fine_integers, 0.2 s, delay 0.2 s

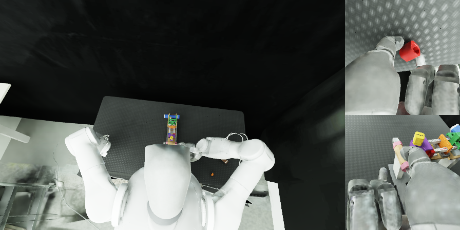R 333 -48 137, 18 97 -17, 60 2 80, 40, tips -46 -72 199, -41 -118 197, -21 -77 97, -3 -80 91, 17 -87 79. L 287 554 14, 0 0 -100, -43 90 0, 34, tips -46 79 196, -43 120 196, -20 80 100, 0 82 92, 19 85 84. Camera 52 -12 1242, 43 2 -90, 10 -99 2
33255,-4751,13703,-8714,-20256,-18193,3994,-4557,-7190,19863,-4140,-11847,19717,-2132,-7669,9719,-291,-8010,9142,1713,-8675,7933,28705,55378,1376,-6956,30598,-46,3395,-4564,7924,19559,-4307,11998,19553,-2025,7959,10042,-6,8193,9151,1899,8534,8400

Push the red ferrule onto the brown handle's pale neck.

33252,-4752,13701,-8701,-20252,-18194,4182,-4536,-7241,19848,-4115,-11781,19700,-2142,-7683,9703,-291,-8011,9141,1712,-8676,7933,28768,55608,1199,-6956,30606,20,2158,-4360,8389,19363,-4203,11667,19448,-2027,7962,10039,-1,8187,9159,1893,8542,8392
